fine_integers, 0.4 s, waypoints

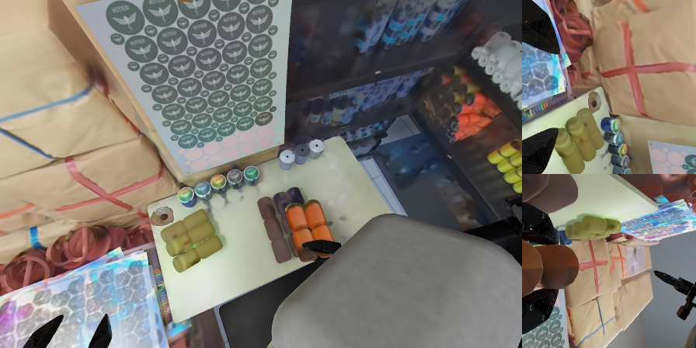R 211 -80 149, 52 85 4, 10 -10 99, 53. L 276 443 229, 77 -31 -56, -38 -92 -2, 92. Camera 161 70 866, 39 -17 -91, -40 -92 0
21055,-7983,14879,6715,18844,20289,5262,27608,44345,22882,25809,-5223,13809,9240

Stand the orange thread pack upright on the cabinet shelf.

27040,-17594,18886,12110,15158,21415,1151,27608,44345,22882,25809,-5223,13809,9240
